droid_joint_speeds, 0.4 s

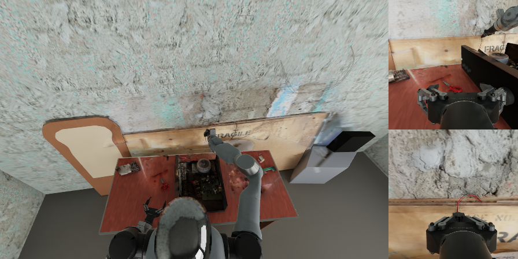R joints -158 -77 82 49 123 1 16, 867 -103 172, 87 16 -47, 19 -98 1, 1. L joints 137 -79 -36 -134 -10 -5 3, 289 214 124, 94 -15 -31, -16 -99 1, 102. Camera -71 -22 1244, 66 2 -75, 5 -100 1

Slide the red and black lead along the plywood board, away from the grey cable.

[0.04, 0.02, 0.00, 0.05, 0.01, -0.01, 0.02, 1.00, 0.00, 0.00, 0.00, 0.00, 0.00, 0.00, 0.00, 0.00]
